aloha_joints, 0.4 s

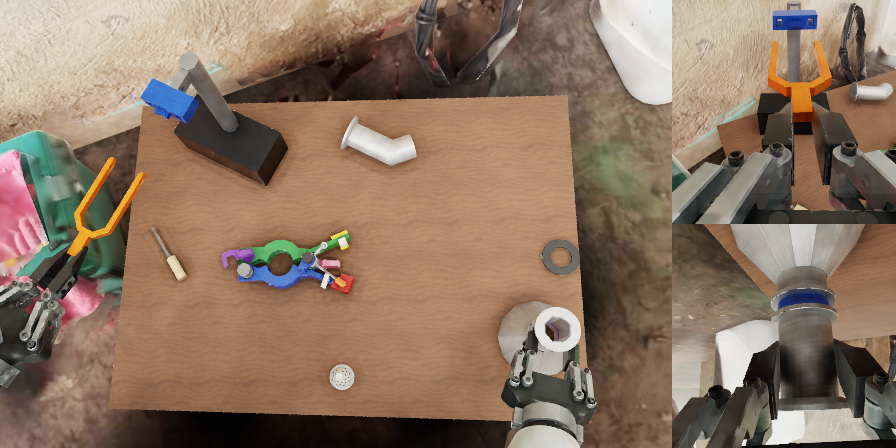R joints -120 39 14 116 -135 -18 -41, 224 -365 191, 77 -21 -61, 26 97 0, 34. L joints 20 -19 101 -122 -22 -38 -62, 287 159 328, 87 -43 -26, -44 -90 0, 12. Camera 147 -199 967, 26 11 -96, 3 -99 -11
[0.341, -0.330, 1.765, -2.127, -0.380, -0.663, -1.079, 0.12, -2.092, 0.685, 0.251, 2.020, -2.348, -0.312, -0.707, 0.33]

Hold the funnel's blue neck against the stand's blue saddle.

[0.341, -0.330, 1.765, -2.127, -0.380, -0.663, -1.079, 0.00, -2.150, 0.634, 0.305, 2.100, -2.265, -0.304, -0.714, 0.20]
